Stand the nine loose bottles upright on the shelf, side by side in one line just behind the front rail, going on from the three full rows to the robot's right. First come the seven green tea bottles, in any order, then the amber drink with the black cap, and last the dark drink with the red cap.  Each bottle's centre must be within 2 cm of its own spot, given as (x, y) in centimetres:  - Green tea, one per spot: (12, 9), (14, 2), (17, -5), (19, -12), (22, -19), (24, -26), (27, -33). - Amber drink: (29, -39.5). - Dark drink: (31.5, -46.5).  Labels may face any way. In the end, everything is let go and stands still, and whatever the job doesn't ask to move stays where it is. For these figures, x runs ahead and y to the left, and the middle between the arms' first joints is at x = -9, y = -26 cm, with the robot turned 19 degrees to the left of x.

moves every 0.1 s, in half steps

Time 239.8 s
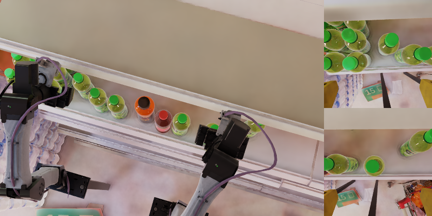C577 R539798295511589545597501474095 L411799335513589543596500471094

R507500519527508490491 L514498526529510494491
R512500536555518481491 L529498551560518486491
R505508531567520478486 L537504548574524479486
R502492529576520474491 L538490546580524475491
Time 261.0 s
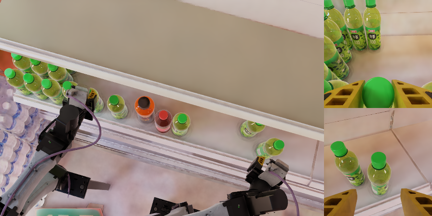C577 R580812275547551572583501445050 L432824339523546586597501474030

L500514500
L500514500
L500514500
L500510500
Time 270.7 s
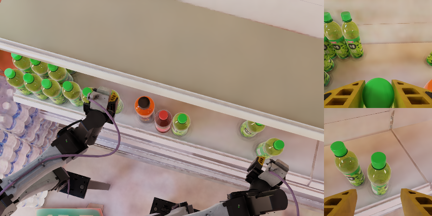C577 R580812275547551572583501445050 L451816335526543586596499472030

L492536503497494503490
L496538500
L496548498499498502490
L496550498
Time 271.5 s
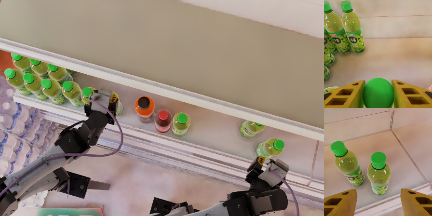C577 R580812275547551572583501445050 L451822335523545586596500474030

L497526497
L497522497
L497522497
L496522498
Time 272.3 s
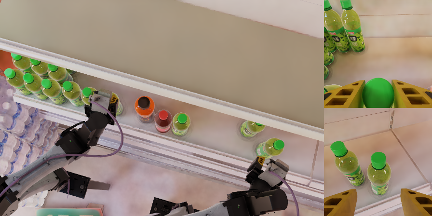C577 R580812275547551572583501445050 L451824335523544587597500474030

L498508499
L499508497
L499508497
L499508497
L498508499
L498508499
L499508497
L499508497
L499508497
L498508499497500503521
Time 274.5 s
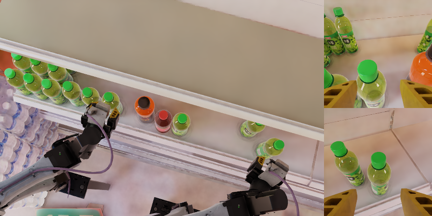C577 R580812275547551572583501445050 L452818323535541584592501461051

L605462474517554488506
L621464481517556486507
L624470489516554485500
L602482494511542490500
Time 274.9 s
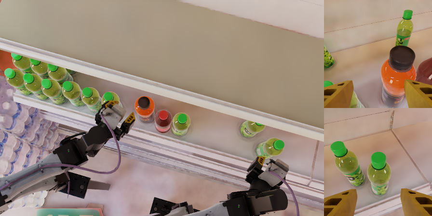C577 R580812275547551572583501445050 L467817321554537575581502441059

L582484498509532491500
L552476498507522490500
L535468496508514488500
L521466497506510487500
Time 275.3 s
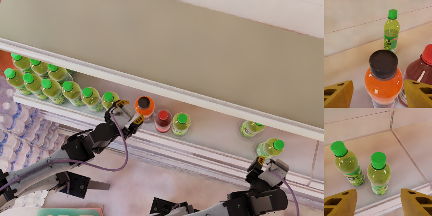C577 R580812275547551572583501445050 L474819321561537570575502434059

L516468499505506489500
L513472500504506491500
L512474499503504493500
L509480500503504493500
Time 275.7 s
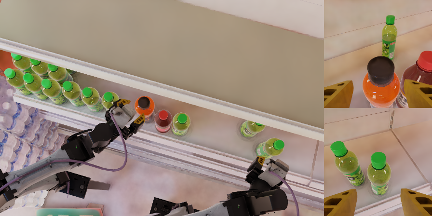C577 R580812275547551572583501445050 L475816321563534570574501433059

L507488499
hold
hold
hold
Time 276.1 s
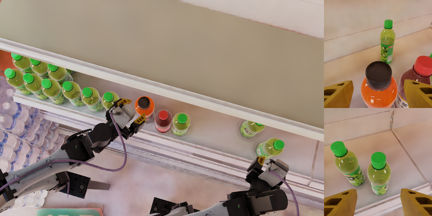C577 R580812275547551572583501445050 L476815321565532569573500432059

hold
L498504499
L498504499
L497504501
L497504501
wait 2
L511504510501500498500
L524508520503502497500
L535516529
L537520535
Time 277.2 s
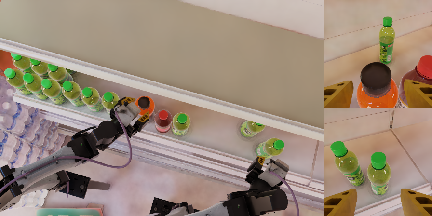C577 R580812275547551572583501445050 L479819324565533569572501431059

L531516534502500496500
L524510529501498498500
L516494518
L508484510503500495500
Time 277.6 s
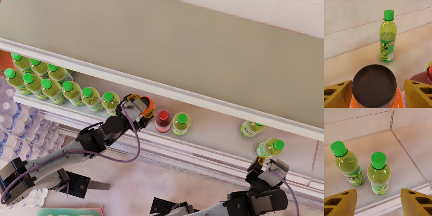C577 R580812275547551572583501445050 L483823327564535568573501431059

L503482508503500495500
L502486505
L502488505
L502488505
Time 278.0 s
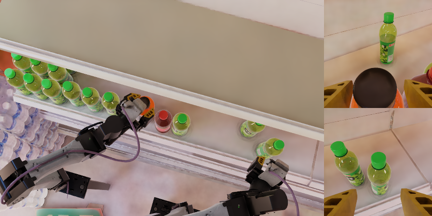C577 R580812275547551572583501445050 L483822327565534568573501431059

L500490504
L501494503
L500498500501500498460
L500500500500500500460
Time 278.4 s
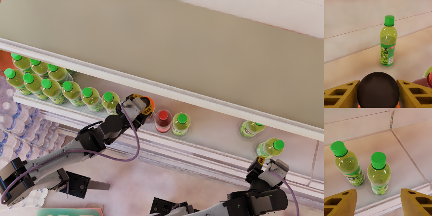C577 R580812275547551572583501445050 L483821328565533569573500431040

L500500500500500500460
L500500500500500500461
L500500500500500500461
L500500500500500500461
L500472500
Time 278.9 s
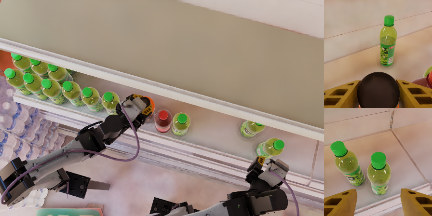C577 R580812275547551572583501445050 L483821328565533569573500431039

L500444500
L500446500
L500448500504498495490
L499448502507498490490
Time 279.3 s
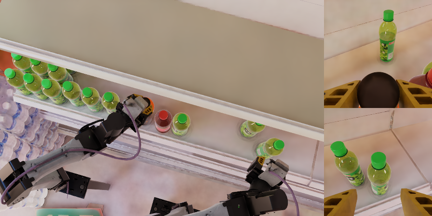C577 R580812275547551572583501445050 L483821327563539567572502431039

L499448502509498486490
L499448502509498486490
L501448503510498487490
L501448503510498487490
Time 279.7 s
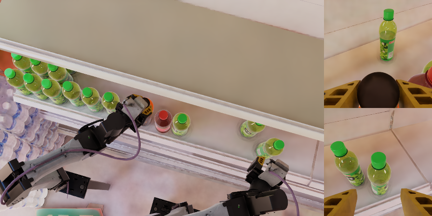C577 R580812275547551572583501445050 L483821327563540567572502431039

L503448503510498487490
L504450506511498485490
L506452507509498486490
L506464507508498488490
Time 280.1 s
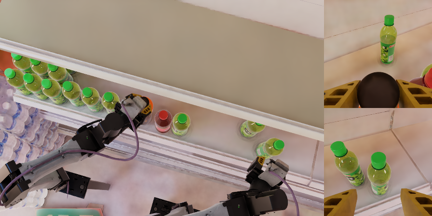C577 R580812275547551572583501445050 L482817327564537568573501431039

L506476505506500492490
L505486504503500493490
L502494501
hold
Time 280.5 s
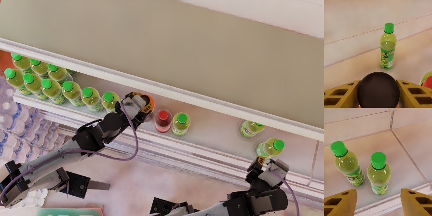C577 R580812275547551572583501445050 L483814328564533569573500432039

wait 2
L500504500
L501504498
L501504498
L501504498
L501504498
L501504498
L482508481498500504490
L462510463497498507490
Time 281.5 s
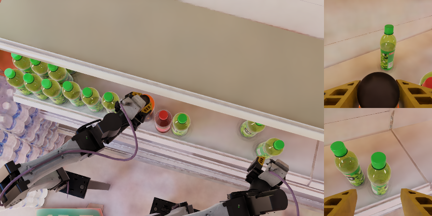C577 R580812275547551572583501445050 L482813327565532569573500431039

L455508435497500507490
L458516414496504509490
L489524400493512510490
L513530396491518514490
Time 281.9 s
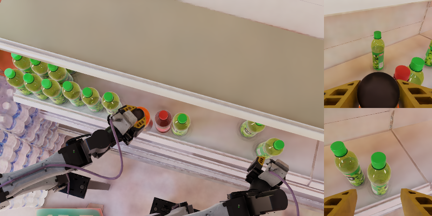C577 R580812275547551572583501445050 L480806312571527565567499426039

L547526403493518515490
L567516412494518513490
L592498439497510512490
L613482462498502508490
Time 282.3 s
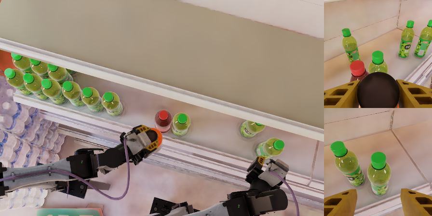C577 R580812275547551572583501445050 L492806296579531553555500417039

L626480481499496506490
L629486489500494504490
L628496500500490504490
L626502508500490504490
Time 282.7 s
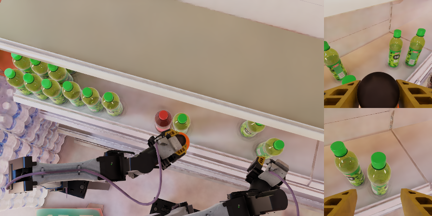C577 R580812275547551572583501445050 L515803293580532551554500416039

L621504534500486504490
L613506555501484503490
L596522569501482503490
L579542581500480504490
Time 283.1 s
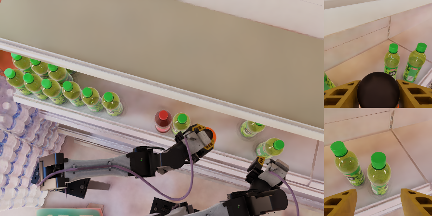C577 R580812275547551572583501445050 L534801298579530554557499418039

L554562574500482509490
L540572561499484511490
L522554534500488509490
L511530518500492504490
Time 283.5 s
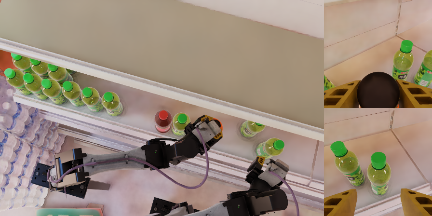C577 R580812275547551572583501445050 L540811306574534558561501421039

L504510511502494501490
L502500510500494500490
L502502510502494501490
L500506509501494503490
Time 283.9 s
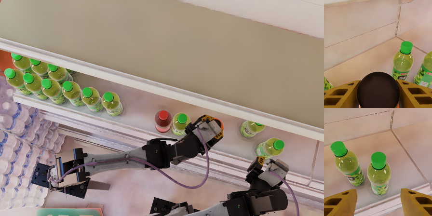C577 R580812275547551572583501445050 L541810306574532558562500421039

L500520509500494500490
L503536508500496500490
L502552505
L501568503
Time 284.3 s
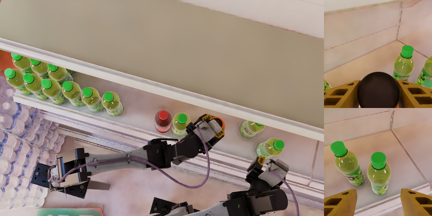C577 R580812275547551572583501445050 L542810307575529560563499422039

L495576502498498508490
L495576502498498510490
L493564501498498510490
L493554501498498508490
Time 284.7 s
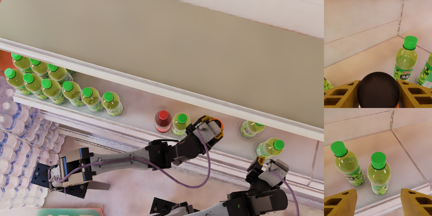C577 R580812275547551572583501445050 L541816307574531560563500423039

L493544501499500506490
L493538501499500506490
L494538499498500508490
L493538501498500508490
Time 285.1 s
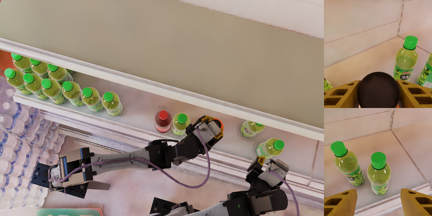C577 R580812275547551572583501445050 L542816307574530560563499423039

L493538501498500508490
L494538499498500508490
L494536499498500508490
L496528500499500506490
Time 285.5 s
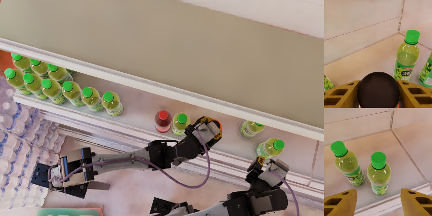C577 R580812275547551572583501445050 L541820307573532560563501423039

L497516501
hold
hold
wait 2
L500500500499500502521
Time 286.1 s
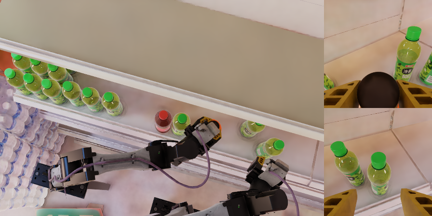C577 R580812275547551572583501445050 L541821307573533560563501423040

L500500500499500502521
L500500500499500502519
L495520497499500511500
L490534498497500516500
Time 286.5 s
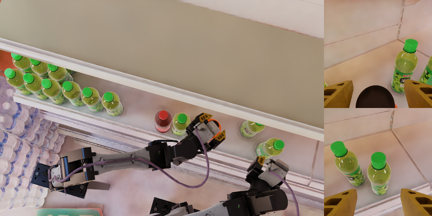C577 R580812275547551572583501445050 L542816308575527561564497423059

L488536497496500518500
R511486525516506485500 L468528483496498518500
R521472549531514470500 L447518471496496518500
R510476573542516462500 L427506453494494517500
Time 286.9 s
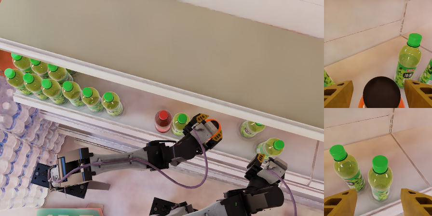C577 R580815279550545574582501443050 L538817307572530562565499424059

R502468582549516457500 L420500441494494517500
R500462577551516456500 L414506447492496518500
R499458568553516456500 L408522466490496522500
R498456561552514458500 L380536493490494526494
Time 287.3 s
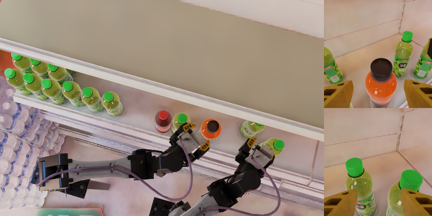C577 R575820293556524580582499443050 L526811299571533562566498425058

R495460559552514460500 L360538508489494528494
R488490559538510471500 L349538516489494528493
R480516557526506481500 L354532520488494525500
R489502533521506488500 L357538519486494525500
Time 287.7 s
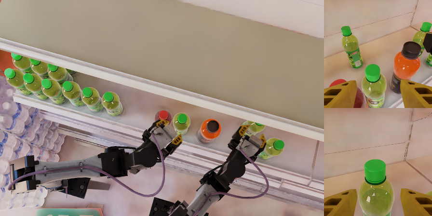C577 R571827304556511582582499443050 L503809303566538564570499429050

R499482511518508489500 L354550520485496528500
R507460494517508488500 L348558524485492528500
R504464495513506491500 L343558524485490528500
R502480496509504495500 L342558522483488527500
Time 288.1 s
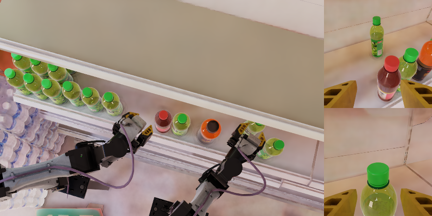C577 R572826305558505581581499442050 L479808310559543568576498435050

R500484496508504497500 L342560522483486527500
R499488497506504496500 L345560521484482526500
R496494498 L348562518484478526500
L364558514483478523500
